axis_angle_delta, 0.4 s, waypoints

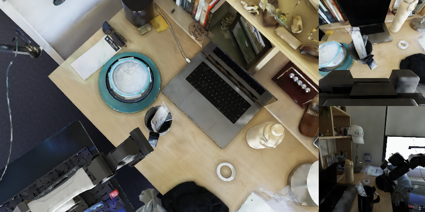R 336 -11 187, 65 -3 -76, -3 -100 1, 37. Camera 366 -99 1454, 10 13 -99, 80 -60 0

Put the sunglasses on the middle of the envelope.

position: 0.1 13.7 1.3; rotation: 0.00 -0.16 0.99 22.8; gripper: 3.7
